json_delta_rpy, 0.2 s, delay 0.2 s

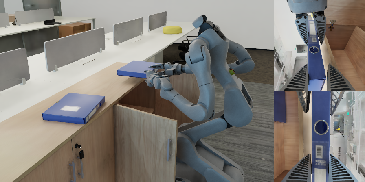R 404 -253 477, 99 -1 -16, 16 0 99, 46. L 395 -126 476, 59 -79 -15, -9 12 -99, 49. Camera -249 1665 1056, 35 -87 -34, -93 -37 0

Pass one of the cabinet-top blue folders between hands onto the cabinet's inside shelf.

{"right": {"position": {"x": 0.1, "y": 0.7, "z": 0.4}, "grip": 0.00}, "left": {"position": {"x": -2.3, "y": 2.0, "z": 0.2}, "grip": 0.74}}
